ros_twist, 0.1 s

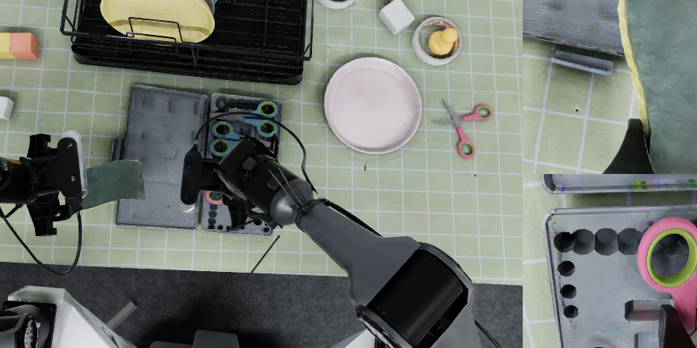R 250 -10 45, -1 -1 -100, 100 -1 -1, 26. L 218 244 92, 7 -36 -93, -98 -20 1, 53. Camera 144 17 864, 16 -7 -98, 8 -99 9

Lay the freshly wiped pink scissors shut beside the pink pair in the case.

right_twist: {linear: {x: -0.001, y: 0.001, z: -0.005}, angular: {x: 0.00, y: 0.00, z: 0.00}}
right_gripper: {position: 0.000}
left_twist: {linear: {x: 0.000, y: 0.000, z: 0.000}, angular: {x: 0.00, y: 0.00, z: 0.00}}
left_gripper: {position: 0.013}
